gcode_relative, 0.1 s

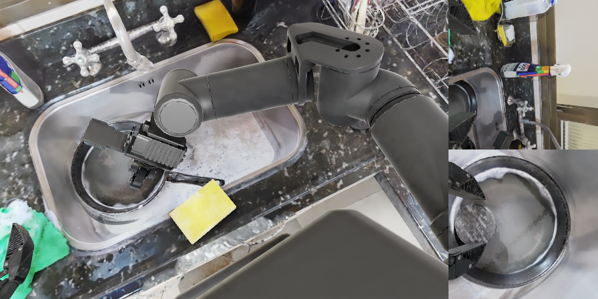R 442 109 82, 25 30 -92, 75 -66 -1, 68. L 371 337 314, 92 -25 -29, -26 -97 1, 108. Camera 146 24 821, 31 -15 -94, -45 -89 0

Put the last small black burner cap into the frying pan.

T1 G91 G1 X1.9 Y7.0 Z-9.8 A0.0 B0.0 C0.0 S55.4
